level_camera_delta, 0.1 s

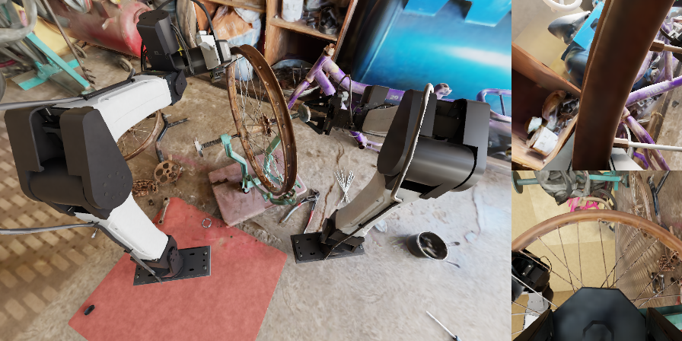R 166 400 460, -92 6 38, 4 100 -6, 58. L -43 241 502, 91 0 42, 26 79 -55, 14. Camera 790, 0 86 51, 100 0 0

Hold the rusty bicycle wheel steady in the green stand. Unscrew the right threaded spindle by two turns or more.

R486499496542493484526 L501502498497501500486
